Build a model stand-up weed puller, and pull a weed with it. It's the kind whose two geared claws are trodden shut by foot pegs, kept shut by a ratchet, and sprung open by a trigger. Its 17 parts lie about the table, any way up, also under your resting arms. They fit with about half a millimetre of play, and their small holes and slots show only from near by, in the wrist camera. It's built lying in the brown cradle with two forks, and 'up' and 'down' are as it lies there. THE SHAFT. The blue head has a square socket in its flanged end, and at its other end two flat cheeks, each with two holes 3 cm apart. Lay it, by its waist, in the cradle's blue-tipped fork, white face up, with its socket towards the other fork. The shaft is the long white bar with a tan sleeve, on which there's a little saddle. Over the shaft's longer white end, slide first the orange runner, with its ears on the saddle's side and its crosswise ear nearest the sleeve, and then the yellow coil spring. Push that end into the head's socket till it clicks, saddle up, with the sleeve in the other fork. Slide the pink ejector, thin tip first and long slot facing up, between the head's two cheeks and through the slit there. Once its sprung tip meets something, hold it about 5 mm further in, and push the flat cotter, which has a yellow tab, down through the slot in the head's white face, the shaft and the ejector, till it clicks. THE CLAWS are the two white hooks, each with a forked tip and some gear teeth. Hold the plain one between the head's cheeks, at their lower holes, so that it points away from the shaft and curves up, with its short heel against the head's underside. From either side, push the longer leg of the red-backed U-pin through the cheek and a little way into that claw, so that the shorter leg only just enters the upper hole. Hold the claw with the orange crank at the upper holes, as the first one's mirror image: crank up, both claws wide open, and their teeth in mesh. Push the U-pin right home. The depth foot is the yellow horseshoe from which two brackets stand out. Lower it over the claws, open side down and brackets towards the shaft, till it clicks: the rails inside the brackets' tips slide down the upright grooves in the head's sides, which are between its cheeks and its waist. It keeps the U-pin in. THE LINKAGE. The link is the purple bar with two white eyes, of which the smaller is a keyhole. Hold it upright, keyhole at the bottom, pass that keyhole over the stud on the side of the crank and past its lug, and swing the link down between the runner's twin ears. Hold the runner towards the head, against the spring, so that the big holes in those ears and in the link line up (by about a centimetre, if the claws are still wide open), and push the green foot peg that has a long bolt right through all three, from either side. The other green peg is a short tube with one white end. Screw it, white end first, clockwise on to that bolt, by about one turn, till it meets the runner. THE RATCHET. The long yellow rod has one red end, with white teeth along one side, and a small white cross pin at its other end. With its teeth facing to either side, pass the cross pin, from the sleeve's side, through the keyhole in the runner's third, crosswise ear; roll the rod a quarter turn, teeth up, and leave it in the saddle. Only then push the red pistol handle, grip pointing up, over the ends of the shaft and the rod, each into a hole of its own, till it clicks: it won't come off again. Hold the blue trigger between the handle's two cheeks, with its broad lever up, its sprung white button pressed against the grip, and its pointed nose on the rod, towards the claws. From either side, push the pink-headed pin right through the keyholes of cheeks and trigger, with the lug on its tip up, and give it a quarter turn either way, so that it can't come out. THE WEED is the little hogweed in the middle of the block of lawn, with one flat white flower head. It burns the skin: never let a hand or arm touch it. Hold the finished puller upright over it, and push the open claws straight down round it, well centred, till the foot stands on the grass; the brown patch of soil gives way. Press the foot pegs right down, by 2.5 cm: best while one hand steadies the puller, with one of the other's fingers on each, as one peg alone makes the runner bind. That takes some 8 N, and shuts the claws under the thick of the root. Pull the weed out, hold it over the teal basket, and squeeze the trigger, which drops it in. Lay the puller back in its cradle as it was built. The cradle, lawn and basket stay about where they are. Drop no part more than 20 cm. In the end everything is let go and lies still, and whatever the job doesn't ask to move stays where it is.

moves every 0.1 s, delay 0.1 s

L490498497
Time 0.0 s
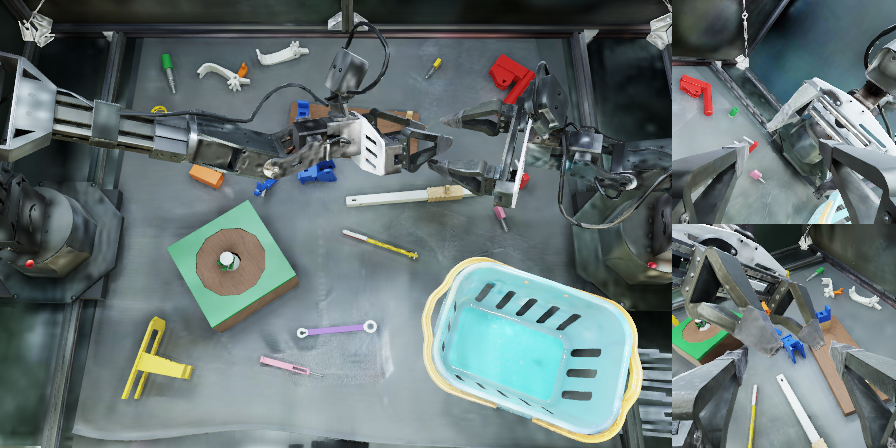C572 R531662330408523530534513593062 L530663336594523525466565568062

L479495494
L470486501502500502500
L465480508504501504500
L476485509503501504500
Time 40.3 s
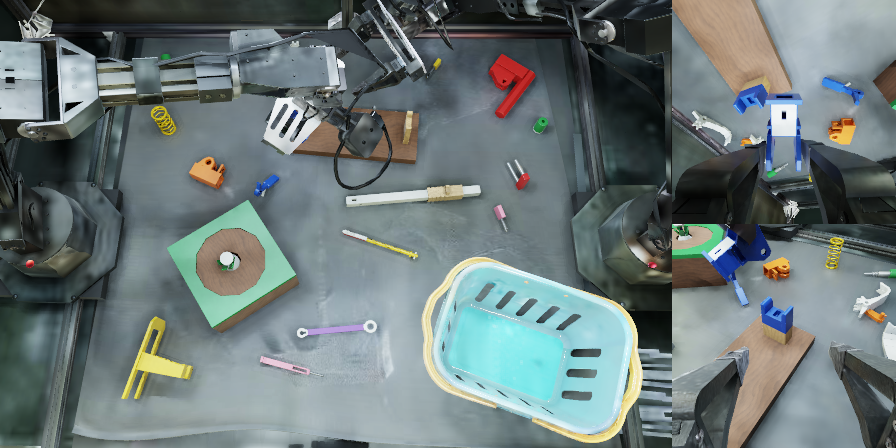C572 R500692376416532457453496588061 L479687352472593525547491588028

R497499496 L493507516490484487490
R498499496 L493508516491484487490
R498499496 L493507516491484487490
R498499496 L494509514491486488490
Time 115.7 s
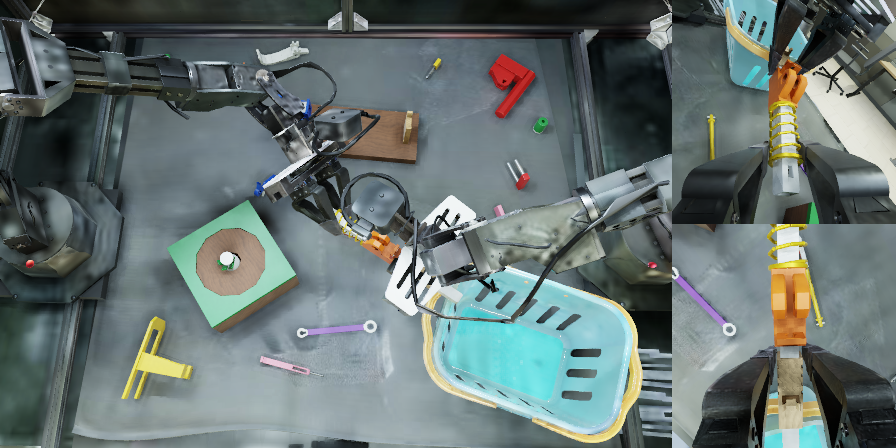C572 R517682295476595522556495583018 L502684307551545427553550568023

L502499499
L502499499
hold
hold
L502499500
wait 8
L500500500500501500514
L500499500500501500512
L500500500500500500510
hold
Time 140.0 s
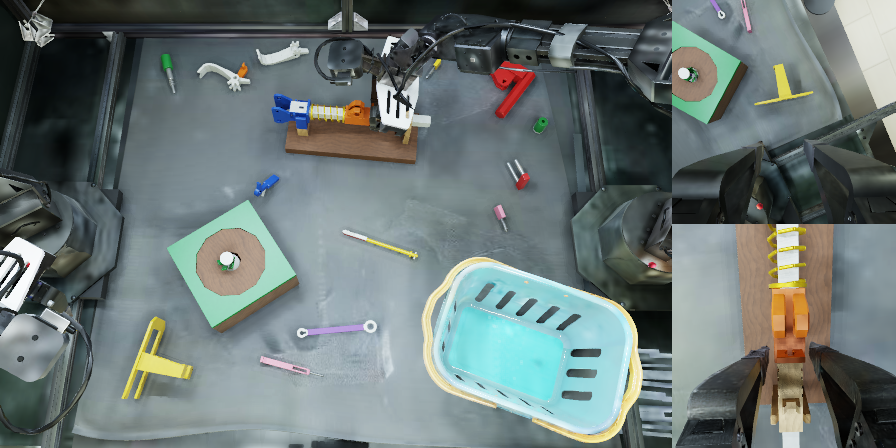C572 R509700360467594505508498600030 L420662266517598493545498589033

R503501500 L529506484501497503500
R504502500 L535508484501495504500
R507493500 L537511486501495504500
R510484501 L537512488501496504500
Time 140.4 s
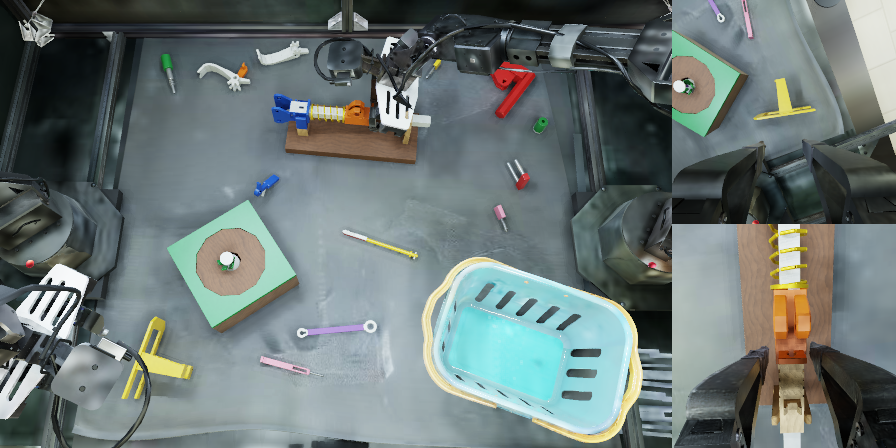C572 R509700360467594504508498600030 L429667261511599498541497591032

R512477501 L537512489501496503500
R517470505 L536514491500496503500
R523466508500503500500 L536515493499496503500
R526465512500504500500 L536515495499495503500
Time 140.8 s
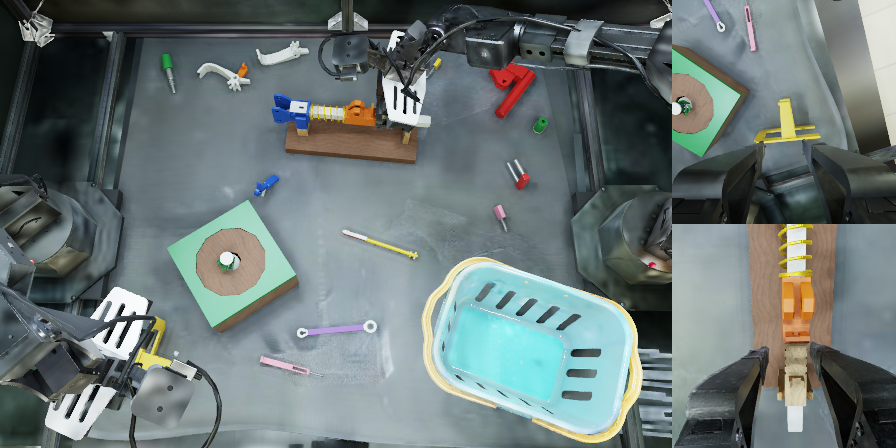C572 R512693359468595503507499600030 L441674258505600502537496593032

R532468514500505499500 L536516497499495503500
R536472513500505498500 L535517499499496503500
R538474513500505498500 L535517500499496503500
R541476511500506498500 L534518502499496502500
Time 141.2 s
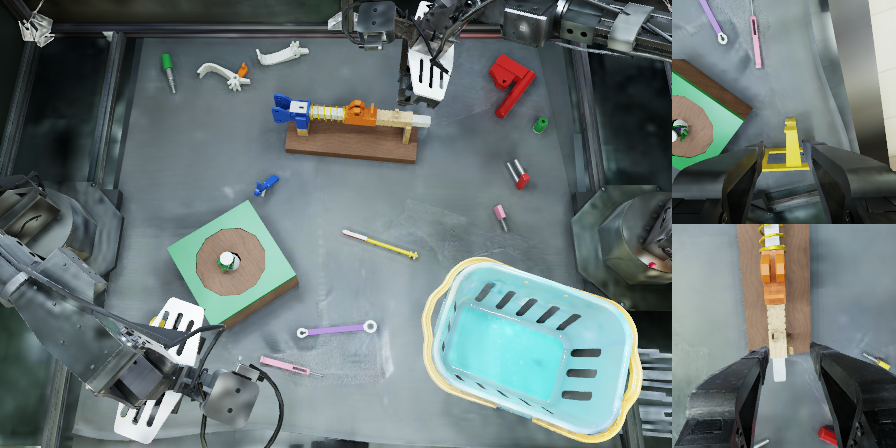C572 R520682363468594506512498599030 L452683258498600504533497594032

R542477510500506498500 L534518504498496502500
R542478508499505498500 L534518505498496502500
R542479506499505498500 L532518506498495502500
R543480504499506498500 L529520507498496501500
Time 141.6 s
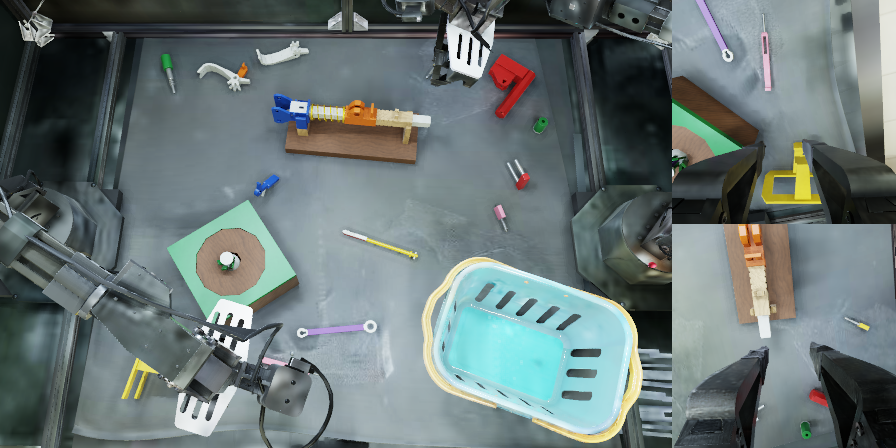C572 R532672365468595508517498598030 L463693260492600504528498596032

R543480502499506498500 L527521507497496501500
R544482499499506497532 L520518505497497499500
R544484497499506497532 L513516502498498498500
R544485497499506497518 L507516500
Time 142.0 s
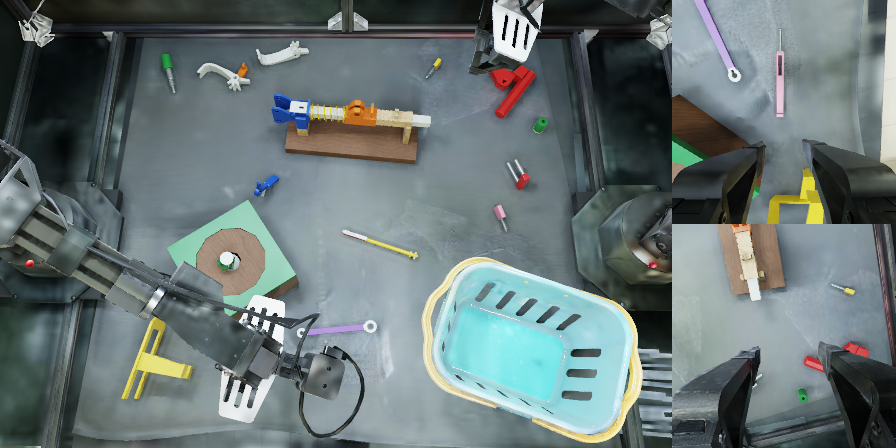C572 R545664366470595510524497597051 L470703263489599503524500597032

R544486495499506497500 L502510500
R544488493498506497500
R544488491498506497500 L502495500
R543490488498507496500 L501494501
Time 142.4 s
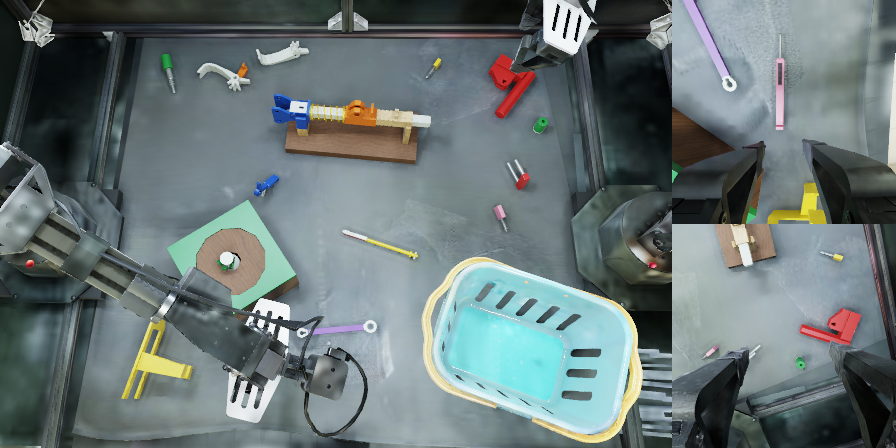C572 R558657363471595513530496595061 L471708263490599503524500597032

R543491486498507496500 L501494501
R542493484498506496500 L501494501
R541495483498507497500 L502494500
R538496482497507497500 L502494500
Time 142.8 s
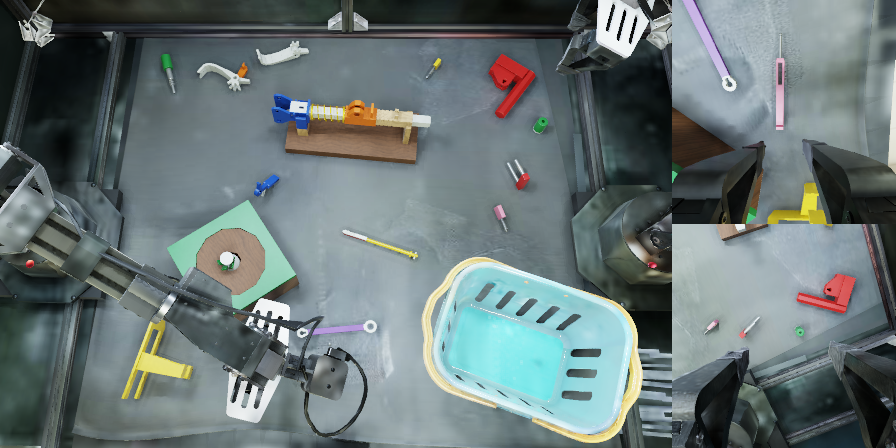C572 R571651358474595516536495593061 L471708263490599503524500597032

R533498483497506496500 L502494500
R528501486497505496500 L502494500
R523503488497504497500 L502494500
R519505490496504497500 L501494501
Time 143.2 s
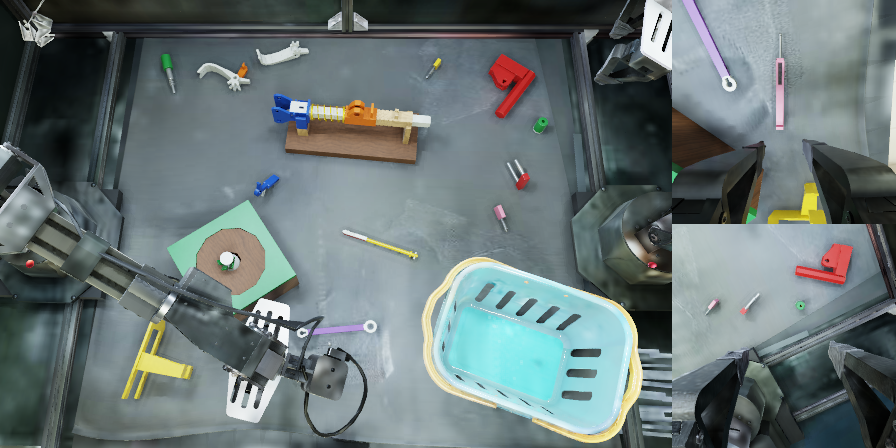C572 R581648353476596518542494591061 L471708263490599503524500597032

R515505491496504497500 L501495501
R512506492496503497500 L501496500
R511506494496502498500 L500497500
R511507495496503498500 L500497500
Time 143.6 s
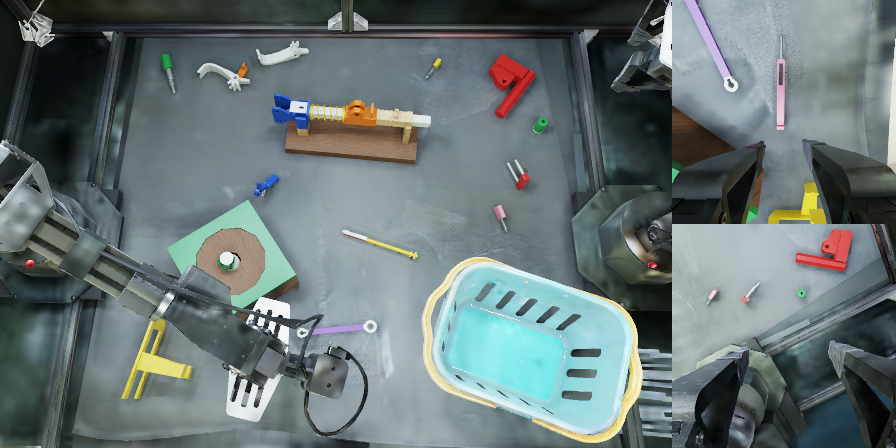C572 R585647350478596518544493590061 L471707263490600502524500597032

R511507495496503498500 L501497500
R510507495496503497500
R508507496496502497500
R506508498496501498500
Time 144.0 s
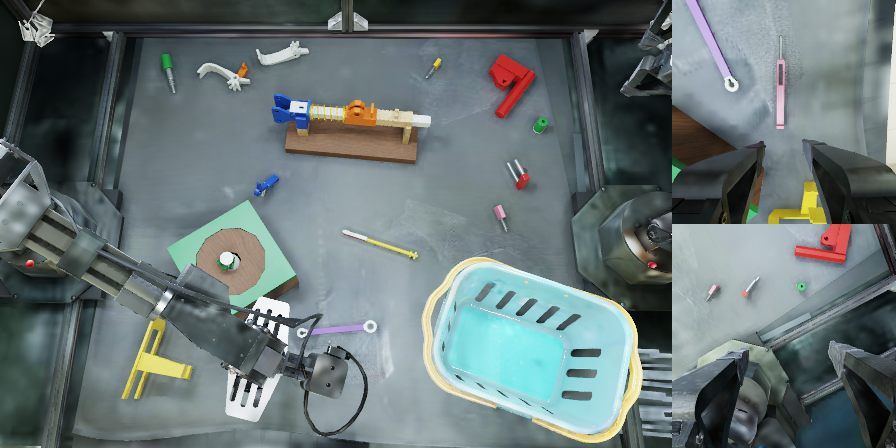C572 R588647348478596519546493589061 L471706263491600502524500597032

R505508499496501498500
R504508500496502498500
R503508500496502498500
R503508500496501498500
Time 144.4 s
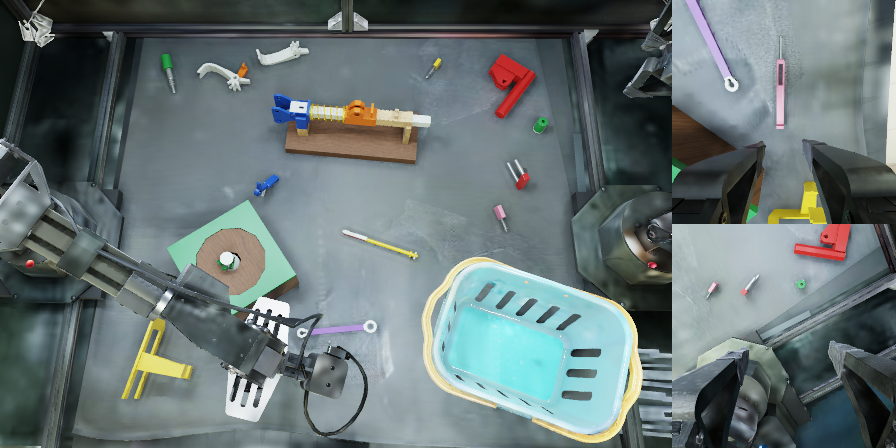C572 R588646348478596519546493588061 L471706263491600502524500597032

R503508500496501498500
R503508500496501498500
R503508500496501498500
R503508500496501498500
R503508500496501498500
R503507501496501499500
R502505501
R501503501
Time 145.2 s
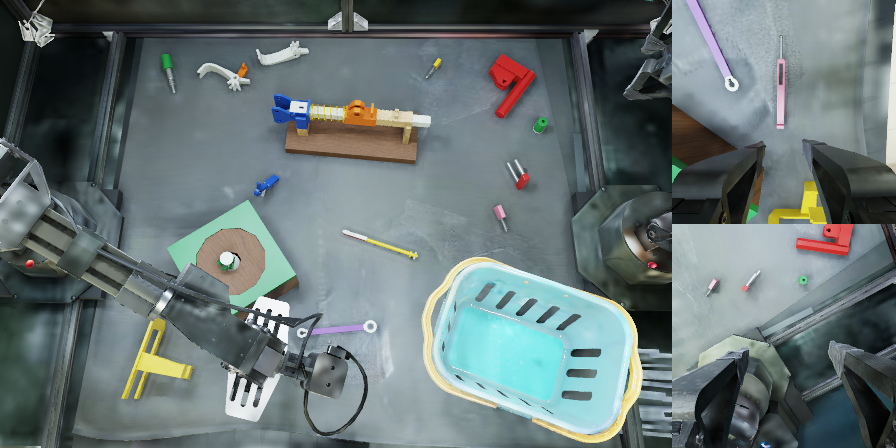C572 R589648348480596517547495588061 L471706263491600502524500597032

hold
hold
L499508501
L498516503
L497523505
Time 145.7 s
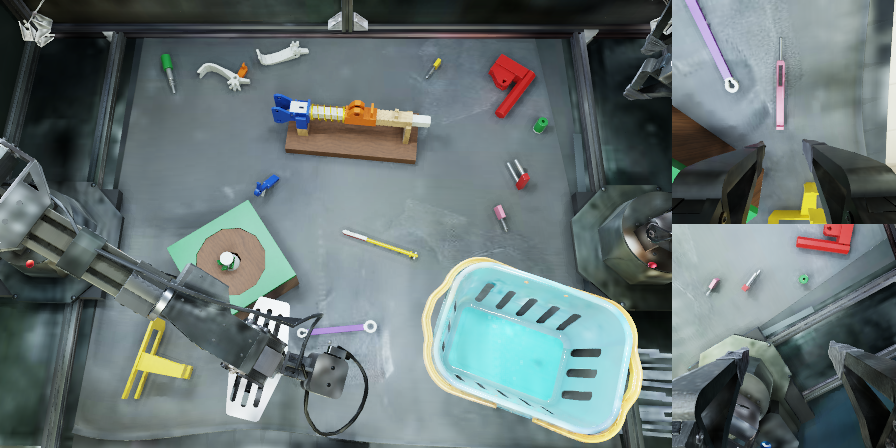C572 R589648348480597516547495588061 L471707263492600502524501597032

L495526505
L495522504
L495520503
L495519503
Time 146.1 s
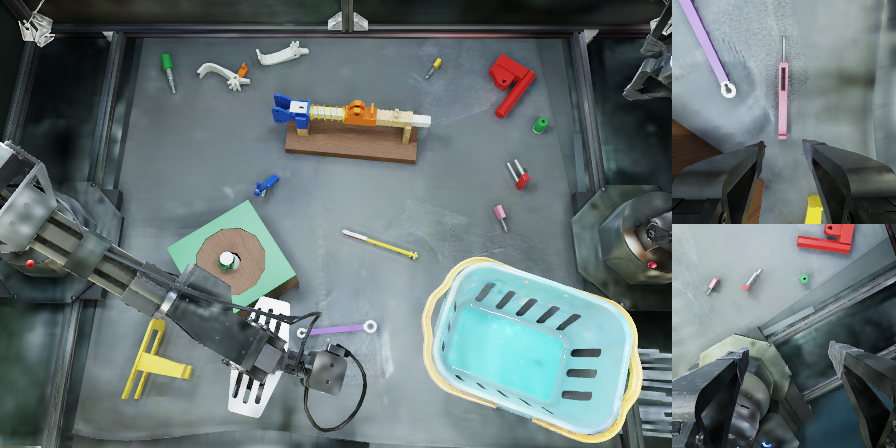C572 R589649348480597516547496588061 L471712263493600501524501597032

L495516503
L495515503
L494516503
L495516503
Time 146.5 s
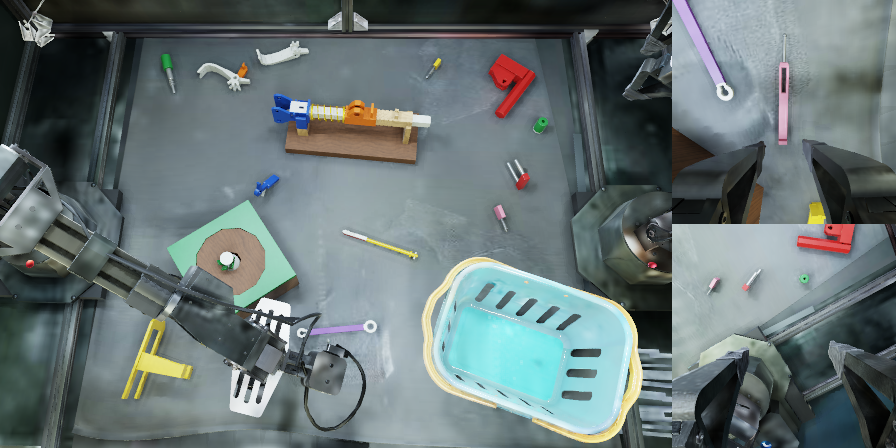C572 R589649348480597516547496588061 L471714264493600501524501597032

L495516502
L494517503
L495516503
L495513503
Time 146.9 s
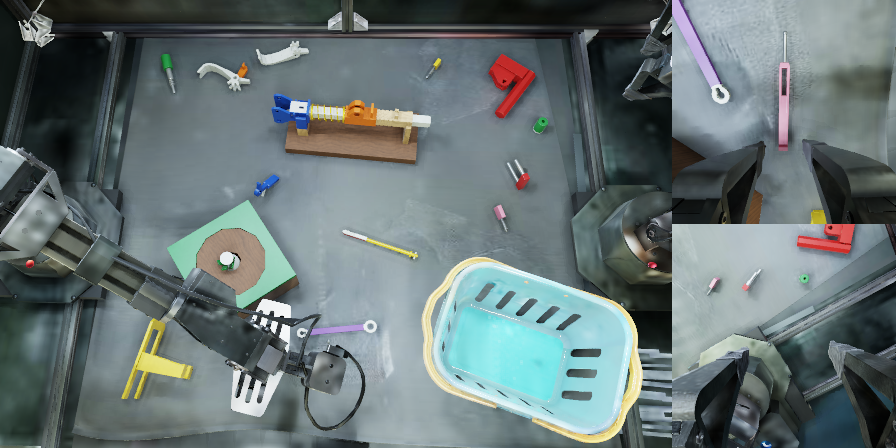C572 R589649348480597516547496588061 L471717264493600501524501597032

L495511503
L495509502
L495509502
L494509503
L494508503
L495509503
L495508502
L495508502
L495508502
L495508502
L495508502
L495508502
L495508502
L495508502
L495508502
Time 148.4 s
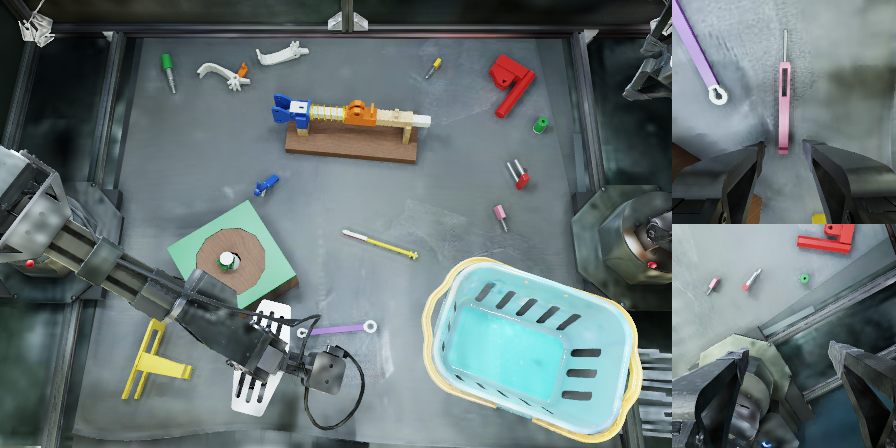C572 R589649348480597516547496588061 L471718264493600501524501597032

L496506502
L498503501
L499502500
L499502500
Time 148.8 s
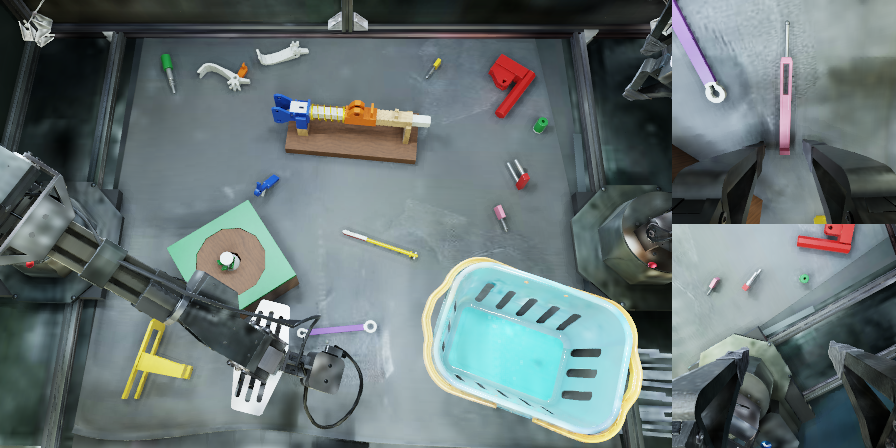C572 R589649348480597516547496588061 L470720264492600502524500597032

L499502501
L499502500
L499502500
L498502500
L499502500
L499502500500500501468
L498502501500500501468
L499502500500501501482
L499502499500501501494
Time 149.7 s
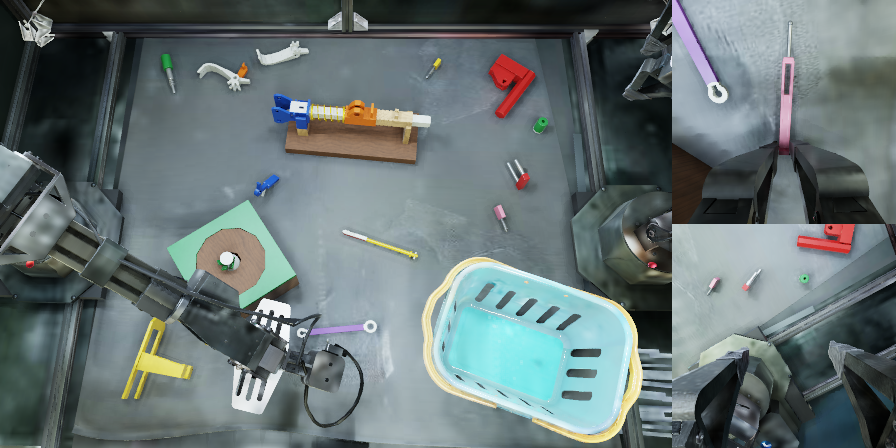C572 R589649348480597516547496588061 L470720265491600502524500597007

L498502499500500501494
L499502499500500501494
L499502499
L498502500
L498502499
L498502499
L498502499
L499502499
L498502499
L499502499
R486498506503496504500 L499489499
R471495512506492508500 L499475499
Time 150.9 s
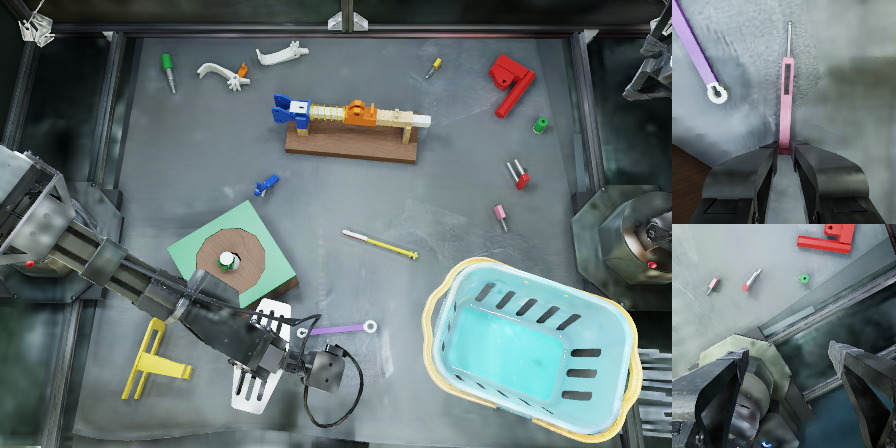C572 R589649348479596516547496588061 L470720265491600502524500597007

R473496510505493508500 L501475498
R471494509505493508500 L505465497499500497494
R468492510506492510500 L505458497499500497494
R463490511506491511500 L505451496499500497494
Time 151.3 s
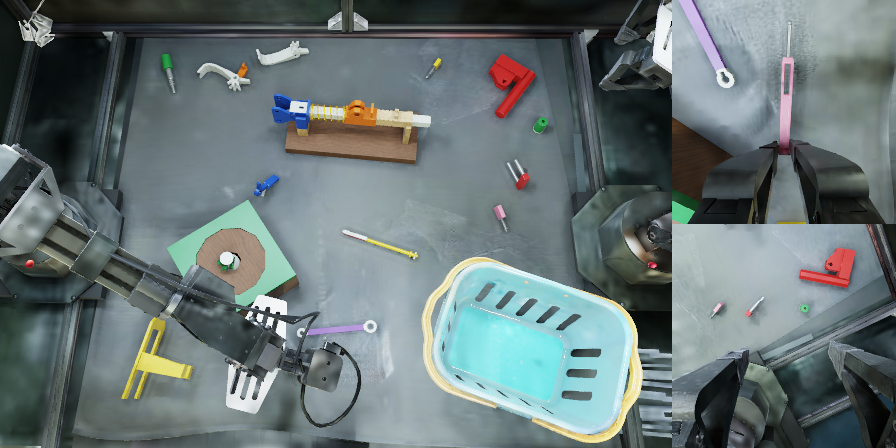C572 R580648351469593519541495591061 L469713265488599503524500597007

R461488510507491512500 L507449500498500497494
R460486509507492513500 L507449504499500497494
R459485508507492513500 L508450508499499497494
R472487506505494509500 L508464506499499497494
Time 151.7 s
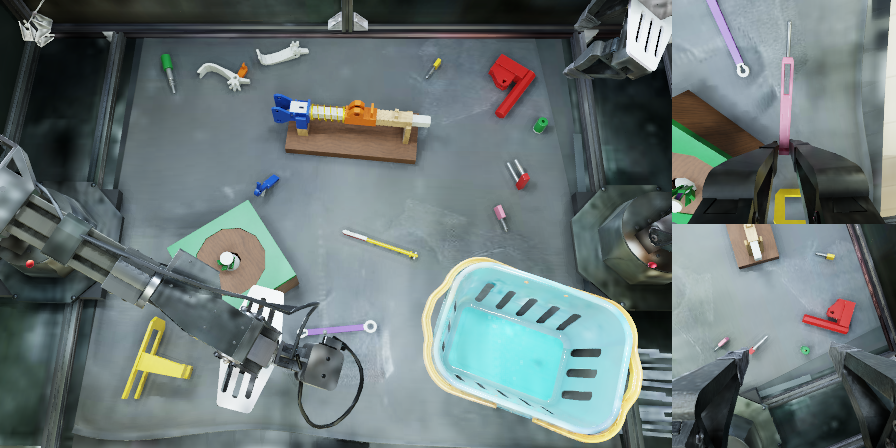C572 R568646355455587521533494594061 L469698266488599503525500597007

R472487505505494509500 L511475517498499497494
R466484505505494511500 L514481528498499497494
R459482505506493513500 L516481538498498497494
R471486502505495509500 L513483527499498497494
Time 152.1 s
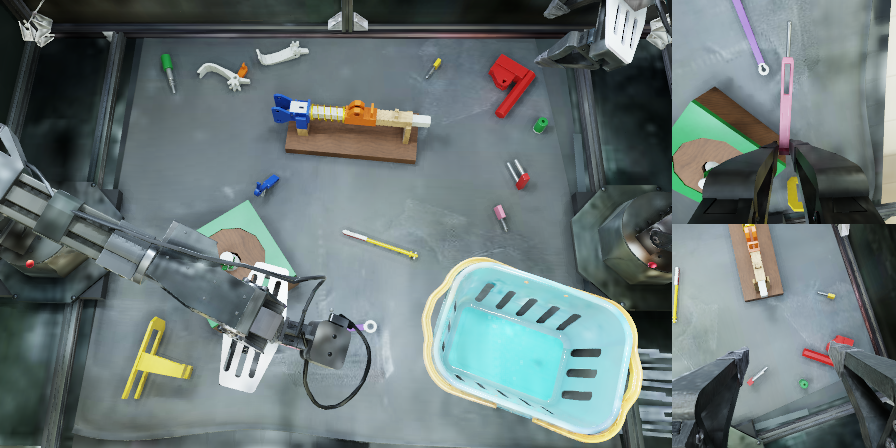C572 R559643357445580522527492596061 L472692273488599502525501597007

R471484501505496510500 L510487526499498497494
R466482502505496512500 L510490529499499497494
R460479502506495514500 L510491538499498497494
R470482500504496511500 L508493531499498497494
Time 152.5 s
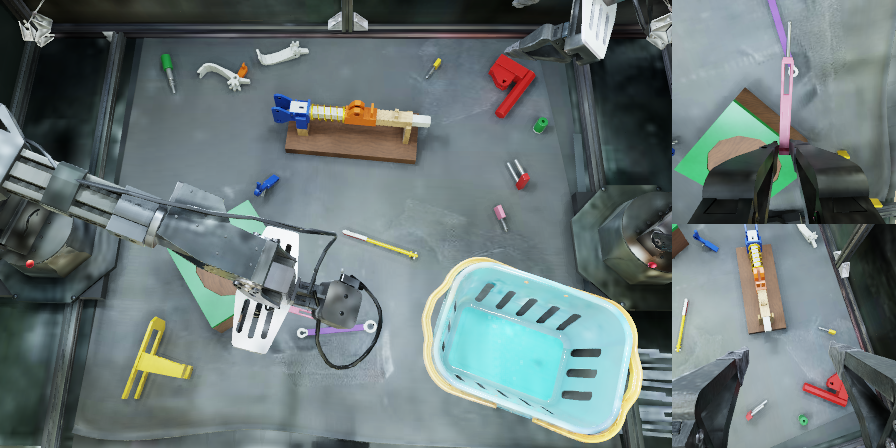C572 R549640358435572523523490597061 L475690283489599501523502597007

R470481500504497511500 L504494531499498497494
R466479500504497513500 L502495533
R460476499505496515500 L502494540
R471479498504497511500 L502495531500498498494
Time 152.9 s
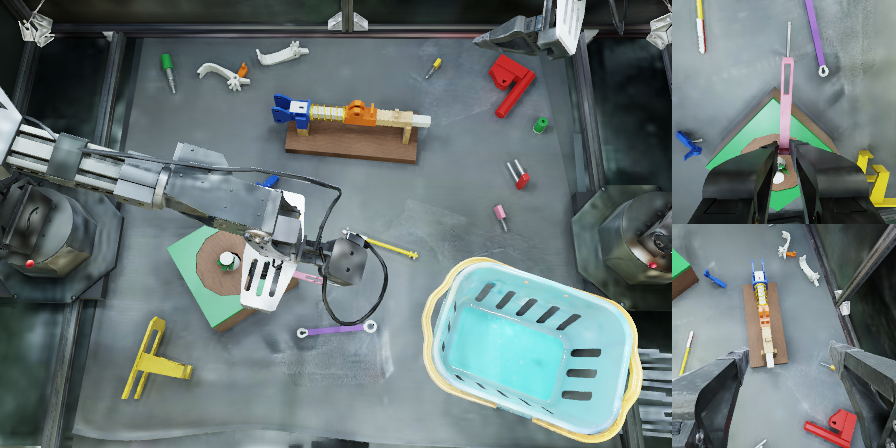C572 R539636359426563523521489597061 L477689295491600500522503597007

R471479498503499512500 L500495531500498498494
R466477498503499513500 L498496533
R460474497504498516500 L497495540500498498494
R471477496504498512500 L498495532500497498494
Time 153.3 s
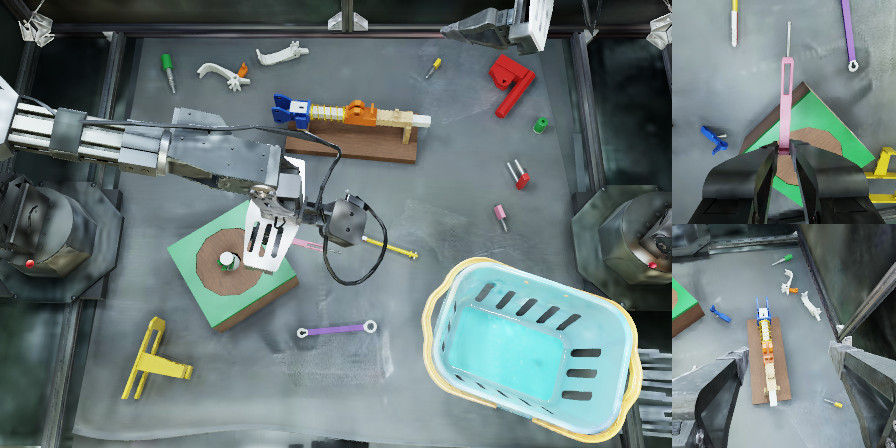C572 R528632359418552524521489597061 L477689306491600499521503598007

R472478497502500512500 L496495531500498498494
R467475497502502514500 L494496533
R462473496503502516500 L492496539500498498494
R472477495503501512500 L494496531500497498494
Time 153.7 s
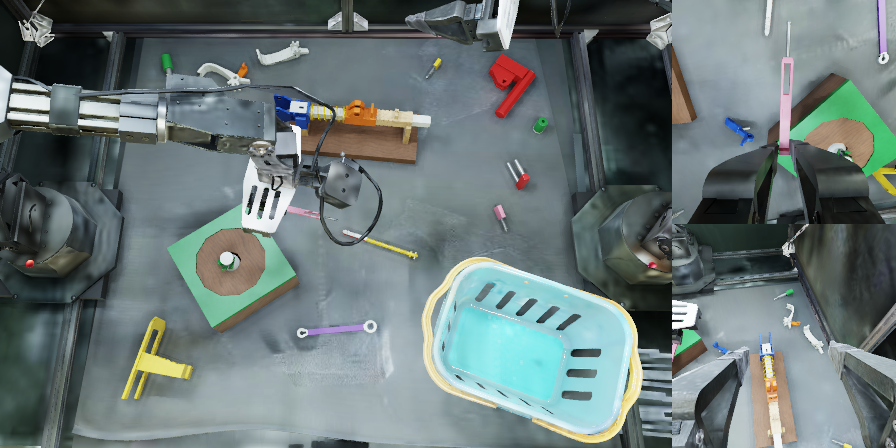C572 R518627359412539526524490597061 L475689318492600499520503598007

R474480496501502511500 L492496529500497498494
R470479497500504513500 L490496532
R465478496501505514500 L487496538
R474480494501503511500 L490497530501498498494
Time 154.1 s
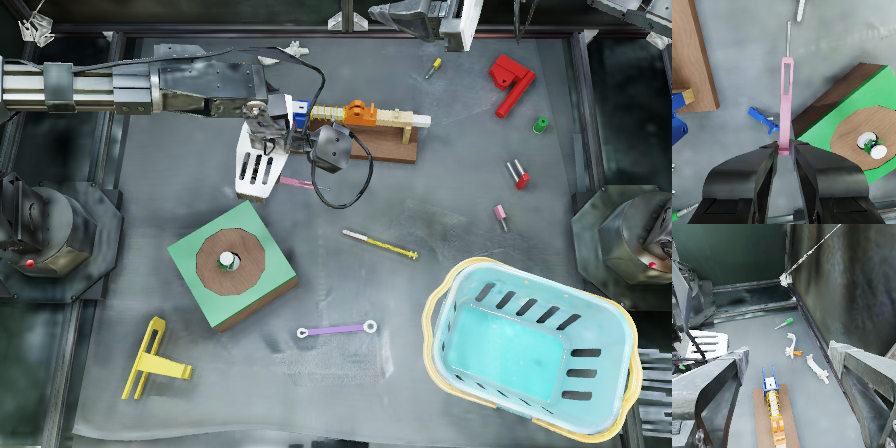C572 R508624359409528530529492595061 L472689330493600498518503598007

R477484491499504509500 L488496528501498498494
R476487490498505509500 L485497528500499498494
R471489487498505510500 L482496536500498498494
R479488489499502508500 L486497528501497498494
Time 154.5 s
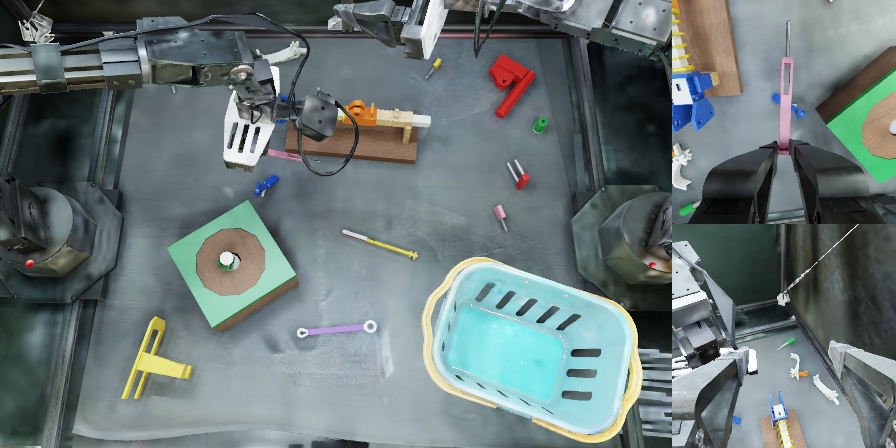C572 R500623358409520535535497594061 L467689341494600498517503598007

R493484502501505507500 L484497526501498498494
R504478514503509507500 L482497527501499498494
R508475521504512508500 L477497533
R506478514504509506500 L483497526501497498494
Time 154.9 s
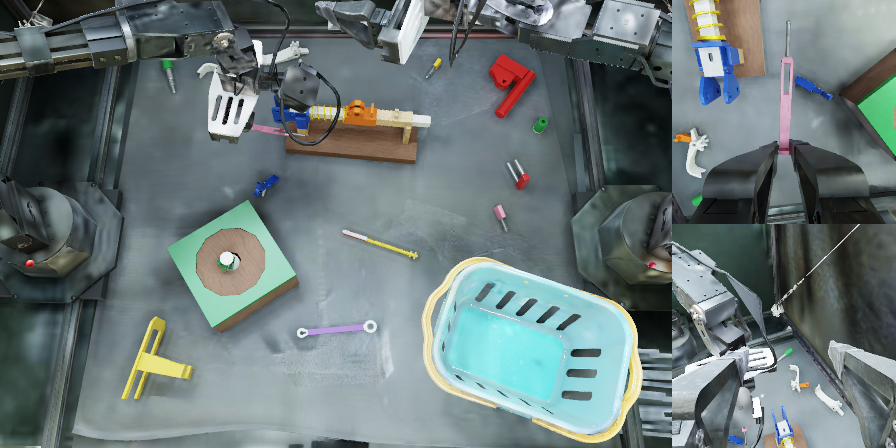C572 R497622359411515543543498590061 L462688351495600499516502599007

R495488499501504505500 L481498523
R485496485498501503500 L478498524
R478501476497499503500 L472497530501498499494
R483496479498498503500 L479497522501497499494
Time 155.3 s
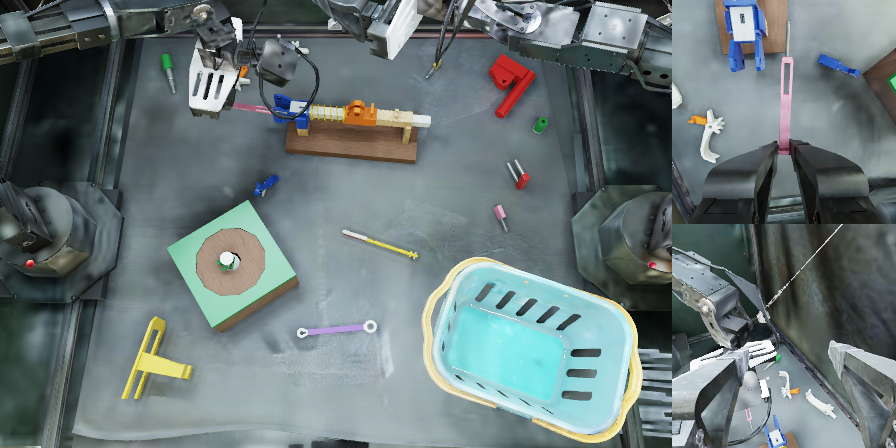C572 R495623361414513549549500587061 L454688360496600499515502599007

R487499486498504503500 L479502519501497499494
R488504490498509502500 L476507519
R486508488497512502500 L471509524
R488513483497512500500 L477520519
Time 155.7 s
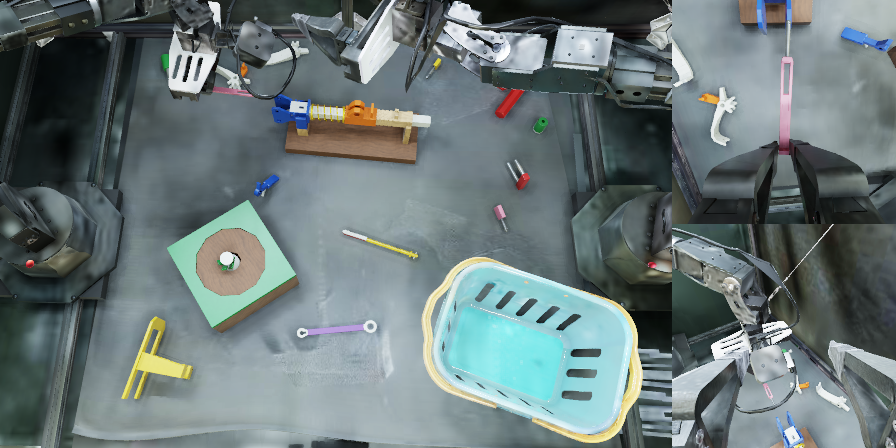C572 R490628357417516554555503583061 L446690368496600499513501599007

R493516483497513498500 L488531510
R496513484498512497500 L496534503
R499516482498511496500 L503526500
R502520481498511495500 L508516499
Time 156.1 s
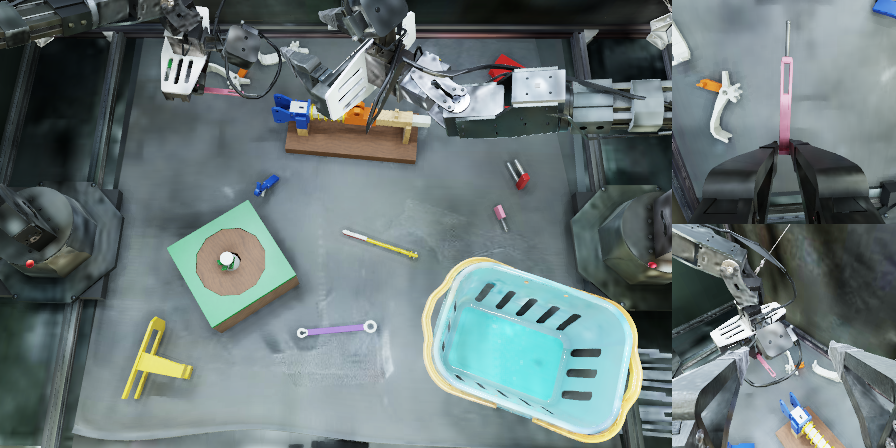C572 R487639353428523566568503573061 L441699372497600500511500599007

R503520480499509495500 L510511498
R503521483500507496500 L508507498
R503523486500505497500 L506503499
R503527487500504498500 L504501500
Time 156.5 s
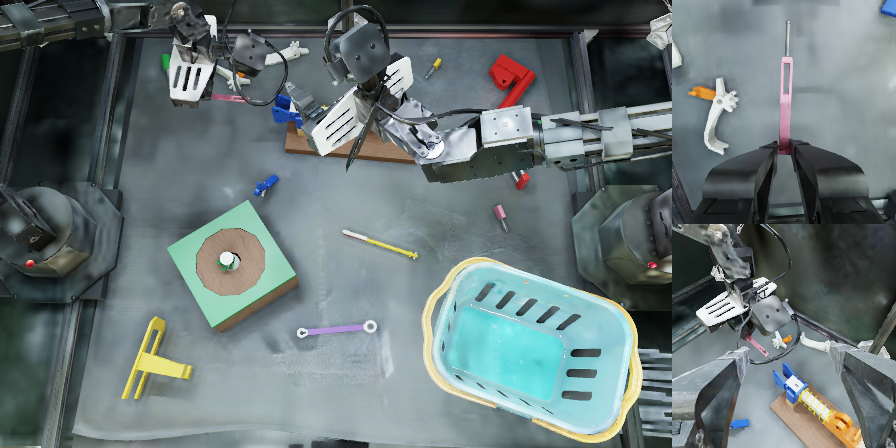C572 R488650348439531573577498564061 L443703372497600500512501599007

R502518490 L503500499
R501520493 L503500500
R500524495 L503500500
R500531496 L503500500
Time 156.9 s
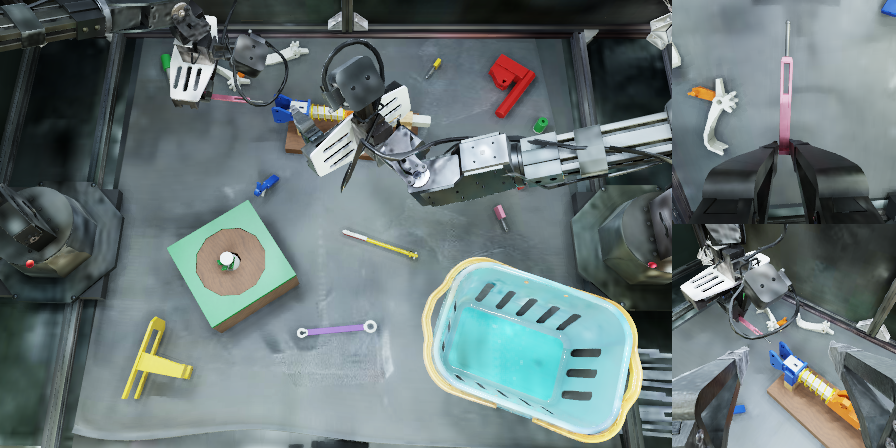C572 R489661346443533575579497561061 L443703372497600499512501599007

R499519495502498501500 L503500500
R498519495502498501500 L503500500
R498524495502498501500 L503500500
R499531495502498501500 L503500499
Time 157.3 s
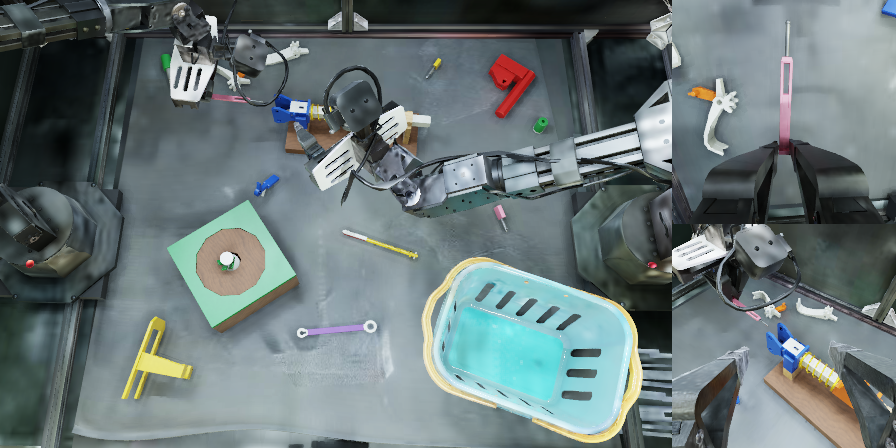C572 R489673347444533576579497561061 L443703372497600499511501599007

R498518494502497502500 L503499500
R498517494502497502500 L502499500
R497517494502498502500 L502499500
R498519495 L503499500
